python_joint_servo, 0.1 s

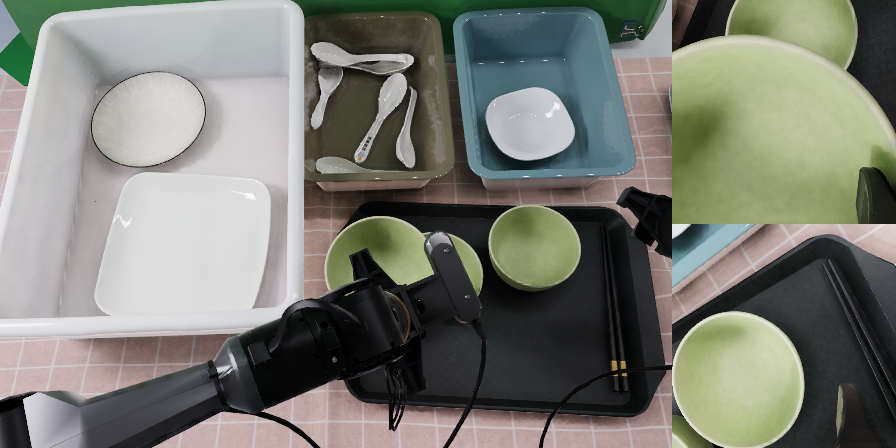R joints -10 79 -62 7 57 21, 315 -326 181, 34 2 -94, -50 -84 -20, 27. L joints -66 95 -85 15 68 0, 208 -29 208, 33 -18 -93, -89 -39 -24, 5. Camera -1 -1 882, 43 6 -90, 2 -100 -5
right.servo_j([-0.170, 1.380, -1.086, 0.119, 0.996, 0.365])
right.gripper.move(0.027)
left.servo_j([-1.159, 1.655, -1.489, 0.260, 1.179, -0.006])
left.gripper.move(0.005)

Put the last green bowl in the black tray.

right.gripper.move(0.028)
left.servo_j([-1.214, 1.711, -1.553, 0.268, 1.179, -0.012])
left.gripper.move(0.000)
